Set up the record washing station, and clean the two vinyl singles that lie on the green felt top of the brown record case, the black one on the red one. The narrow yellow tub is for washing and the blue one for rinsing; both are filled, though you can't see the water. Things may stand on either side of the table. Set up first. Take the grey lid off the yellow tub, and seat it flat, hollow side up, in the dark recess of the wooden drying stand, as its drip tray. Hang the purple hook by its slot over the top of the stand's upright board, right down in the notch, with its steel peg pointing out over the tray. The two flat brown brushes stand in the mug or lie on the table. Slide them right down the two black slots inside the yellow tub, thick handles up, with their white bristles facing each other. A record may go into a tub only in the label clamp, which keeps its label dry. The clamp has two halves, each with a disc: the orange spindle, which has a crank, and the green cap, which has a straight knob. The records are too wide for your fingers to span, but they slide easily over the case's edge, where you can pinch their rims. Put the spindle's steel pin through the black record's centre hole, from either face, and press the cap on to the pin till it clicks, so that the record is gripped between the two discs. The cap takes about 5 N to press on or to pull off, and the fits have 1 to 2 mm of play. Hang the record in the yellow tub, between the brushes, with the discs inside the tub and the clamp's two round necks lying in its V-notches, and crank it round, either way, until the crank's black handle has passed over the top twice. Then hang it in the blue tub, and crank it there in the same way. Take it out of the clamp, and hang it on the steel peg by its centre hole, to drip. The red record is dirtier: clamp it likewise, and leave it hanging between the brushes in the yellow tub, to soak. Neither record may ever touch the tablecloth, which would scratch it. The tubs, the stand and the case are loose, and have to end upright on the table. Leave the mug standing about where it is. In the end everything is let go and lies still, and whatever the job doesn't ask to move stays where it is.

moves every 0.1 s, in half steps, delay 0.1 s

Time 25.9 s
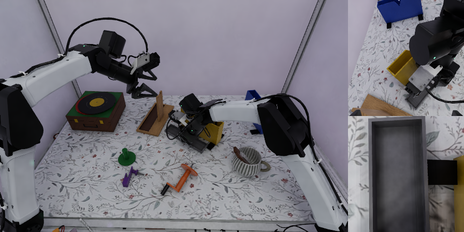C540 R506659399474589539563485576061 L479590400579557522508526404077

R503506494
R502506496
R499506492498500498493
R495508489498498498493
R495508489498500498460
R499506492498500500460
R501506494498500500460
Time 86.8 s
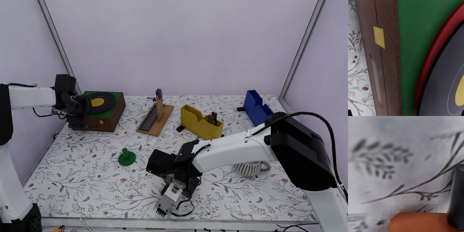C540 R501658343496591541416475549048 L396637413503582558507442581094

L505460527514502498500
L504470519510502497500
L501488506
L500496500
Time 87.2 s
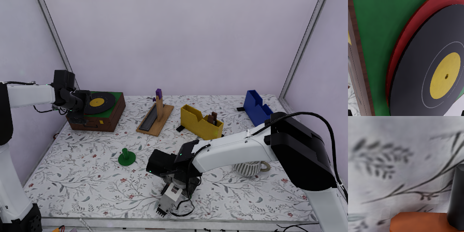C540 R501658343496591541416475549048 L397633417505578562507437578094

L498496498
L498496498
hold
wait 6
R498500500500500498460
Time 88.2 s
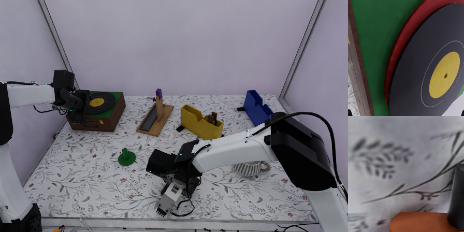C540 R501658343496591541416475549048 L397632417505578563507437578094

R498498500500500498460
R496498500500500500465
R490498501500500502481
R488498501500500504481
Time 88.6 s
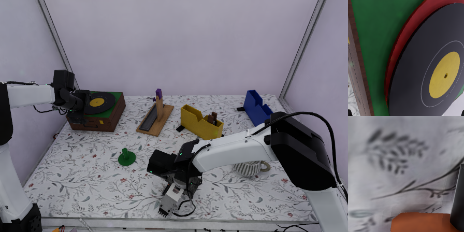C540 R502658343499591540416477549020 L397632417505578563507437578094

R488498501500500504481
R494498497500500500490 L504516504496500502500
R500500496498502498490 L507534511492502501500
R505472491494506499490 L507548513488502501500
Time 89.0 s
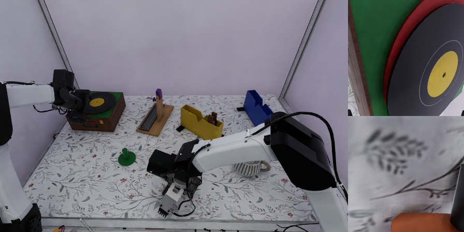C540 R502658343499592540416477549020 L397632417505577563507437577094

R507444489490512501490 L506562515484502500500
R501410488481530512490 L505578507480500500500
R493382487471548525490 L505586494476500499500
R489380489460568534490 L504582484476500499500
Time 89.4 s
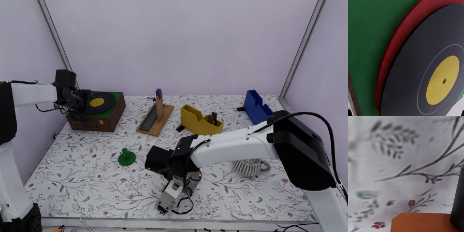C540 R502653343502593536419480555020 L397635419505579562507438578094

R491388489451582539490 L504574484478500499500
R498416484446590536490 L504562486482500500500
R501446476440594531490 L503556488484500500500
R500472468435594527490 L503552488484500500500
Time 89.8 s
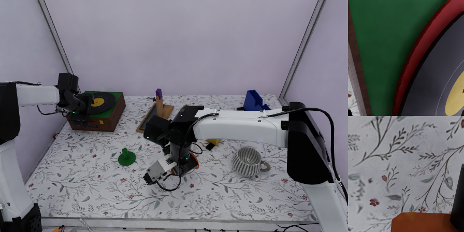C540 R499638345495598521448480583020 L397639418505581558507441581094

R494484467431596522490 L503550488486500500500
R488488468427596520490 L503550488486500500500
R483484472428596516490 L503544490486500500500
R481474474426594514490 L503528492490500501500
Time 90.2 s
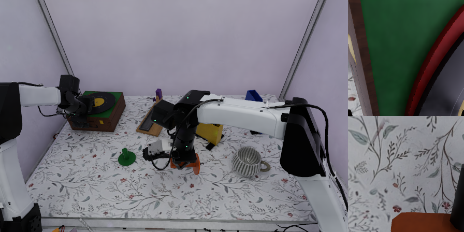C540 R499635344488599498492501600020 L397642418505582556507443582094

R479464475424594513490 L503524490492500501500
R478456477422592511490 L504522486492500501500
R480452478418592509490 L502522486492500501500
R478446481417590507490 L502522486492500501500
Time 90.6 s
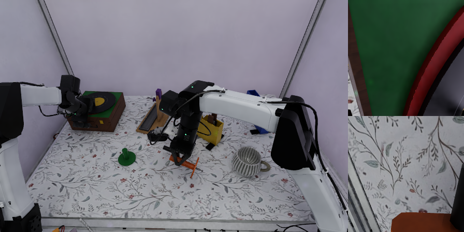C540 R498631345477595477534530589020 L397642419505582556507443582094

R478442483415588504490 L502522486492500499500
R477434489411584502490 L502522486492500499500
R476430495409582502490 L502520486492502499500
R477428503409578504490 L502520486492502499500
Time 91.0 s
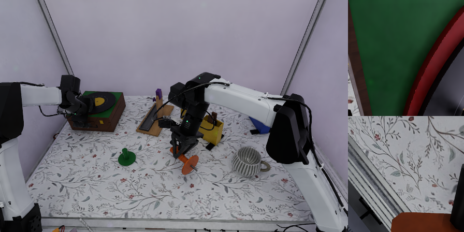C540 R496625348463584460565554553020 L397642419505582556507443582094

R479428508407574503490 L502520486492502499500
R483442510411566504490 L502520486492500499500
R481456512415560506490 L502520486492500499500
R485480508421550505490 L502520486492500499500
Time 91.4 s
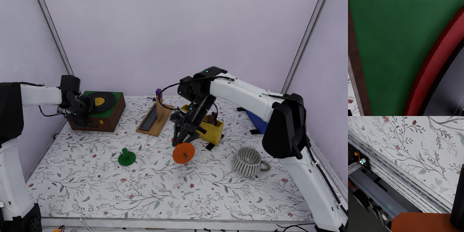C540 R495618353446567449578563500020 L397642419505582556507443582094

R487498507427544506490 L502520486492502499500
R487502509441534507490 L502520486492502499500
R487502509449530510490 L502520486492502499500
R485484504466520514490 L502520486492502499500
